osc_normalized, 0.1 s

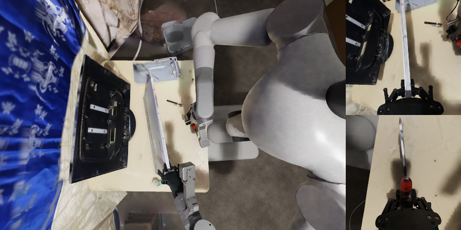R 239 -45 64, 0 0 -100, 96 28 0, 26. L 384 157 243, 34 -63 -69, -93 -13 -34, 12. Camera 355 61 839, -1 -20 -98, -100 7 0

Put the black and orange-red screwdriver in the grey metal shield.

[0.051, -0.084, 0.029, 0.002, -0.002, 0.096, 1.00, 0.000, 0.000, 0.000, 0.000, 0.000, 0.000, 1.00]
